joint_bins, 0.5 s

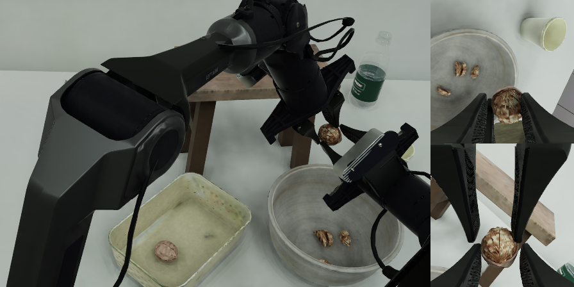R joints 48 91 -24 35 -55 -51, 322 -96 203, 92 33 -18, 38 -73 57, 31. L joints -43 113 -102 -19 54 -60, 337 -73 216, 15 -54 -83, 38 -74 55, 28. Camera -234 214 718, 72 -17 -68, -12 -98 13

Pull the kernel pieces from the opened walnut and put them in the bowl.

128 128 128 128 128 128 47 128 130 128 128 126 128 68
